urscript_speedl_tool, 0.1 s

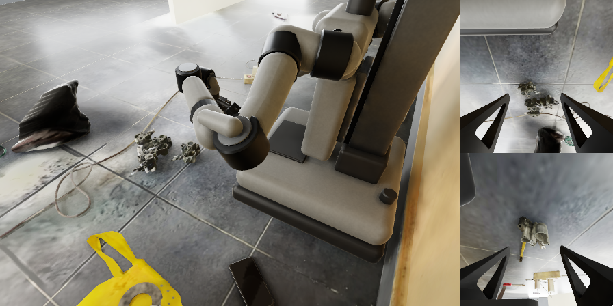R 171 685 1071, 5 96 28, -99 1 16, 89. L -63 509 695, -1 100 3, -52 2 -86, 89. Camera 782, -1 67 74, 100 1 0

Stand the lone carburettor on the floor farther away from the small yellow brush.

speedl(in_tool([0.021, 0.005, 0.071, 0.00, -0.57, -0.04]), a=5) # right
rq_move(2) # right
speedl(in_tool([0.000, 0.000, 0.000, 0.00, 0.00, 0.00]), a=5) # left
rq_move(2) # left
